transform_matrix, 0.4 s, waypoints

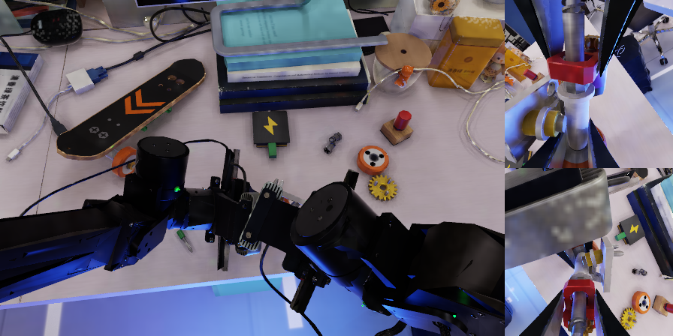R 255 -64 127, 61 24 -76, 75 -48 45, 27. L 297 -41 77, 0 -94 -35, -82 20 -53, 18. Camera 77 17 605, 49 -5 -87, -11 -99 0
right matrix: 0.259 0.752 0.606 0.255 0.844 -0.481 0.236 -0.064 0.469 0.450 -0.760 0.127; gripper: 0.027
left matrix: -0.567 -0.824 0.002 0.297 -0.288 0.195 -0.938 -0.041 0.772 -0.532 -0.348 0.077; gripper: 0.018

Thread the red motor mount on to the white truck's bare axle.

right matrix: 0.261 0.751 0.607 0.258 0.843 -0.483 0.235 -0.063 0.470 0.451 -0.759 0.125; gripper: 0.000
left matrix: -0.567 -0.824 0.002 0.297 -0.288 0.196 -0.937 -0.041 0.772 -0.532 -0.349 0.077; gripper: 0.000
